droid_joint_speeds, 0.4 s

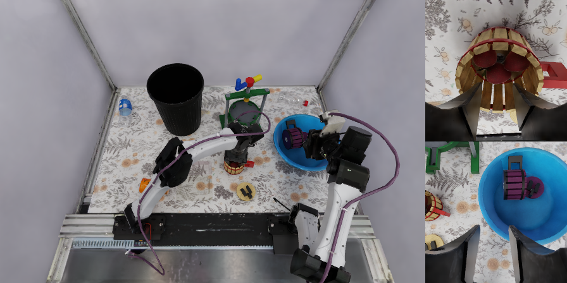R joints -24 44 59 -51 -29 -18, 226 -324 276, 85 15 -51, 17 -98 0, 39. L joints -58 132 114 -64 -13 -49, 260 -76 61, 27 0 -96, -13 -99 -4, 40. Camera -177 8 961, 51 1 -86, 1 -100 -1

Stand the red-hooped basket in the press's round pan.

[0.00, 0.00, 0.00, 0.00, 0.00, 0.00, 0.54, -0.11, -0.22, -0.08, -0.15, 0.04, 0.11, 0.48]
